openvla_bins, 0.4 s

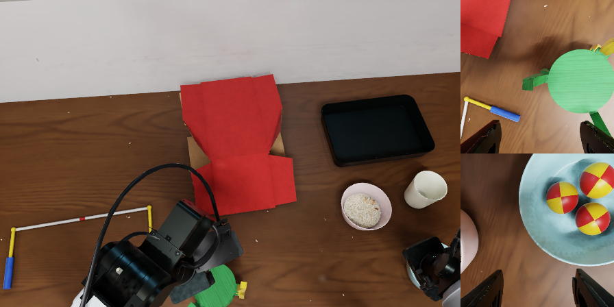R 394 227 775, 15 15 98, 43 88 -20, 47. L -62 189 660, 20 19 96, 43 86 -26, 52. Camera 896, -1 -47 -88

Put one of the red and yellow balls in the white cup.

151 134 134 101 127 180 130 159 143 136 105 124 183 106
